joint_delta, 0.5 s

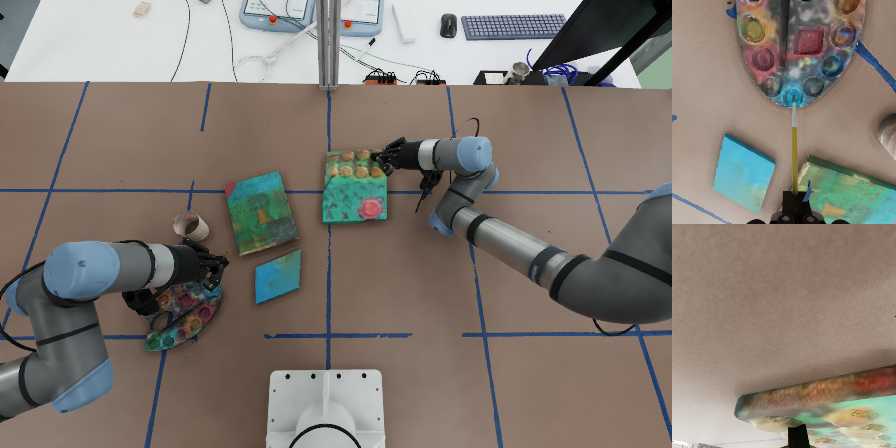R joints 45 -38 24 12 110 199, 692 -144 33, 39 64 -66, -86 51 0, 0. L joints -26 -95 -115 -125 -98 -206, 357 243 123, 24 -29 -92, 78 63 0, 5. Camera 194 -4 829, 34 -2 -94, -1 -100 2

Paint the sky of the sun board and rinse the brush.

R498500499496501500501 L503484531485503499496
